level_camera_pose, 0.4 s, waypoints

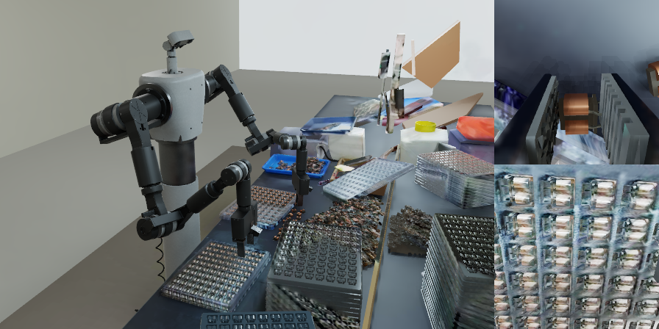R -4 777 1319, 3 100 -2, -35 -1 -94, 80. L 233 844 1820, -1 100 1, 15 1 -99, 20. Camera 874, 0 34 94, 100 0 0
R499694580503600498465499406080 L558711705499600501515501401020

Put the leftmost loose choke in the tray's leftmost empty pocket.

L558704705499600500515500401014
